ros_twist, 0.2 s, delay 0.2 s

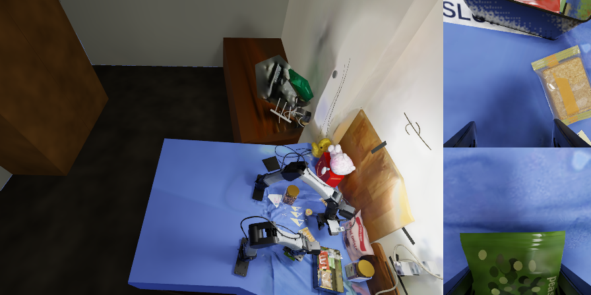R 254 -132 41, 4 15 -99, 94 -34 -1, 57. L 406 32 109, 10 -35 -93, -93 -36 4, 57. Camera -34 -550 1382, -19 59 -78, 95 30 0

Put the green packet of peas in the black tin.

right_twist: {linear: {x: 0.102, y: -0.050, z: 0.101}, angular: {x: 0.00, y: -0.02, z: 0.16}}
right_gripper: {position: 0.055}
left_twist: {linear: {x: 0.007, y: 0.132, z: -0.020}, angular: {x: 0.11, y: 0.04, z: 0.26}}
left_gripper: {position: 0.058}
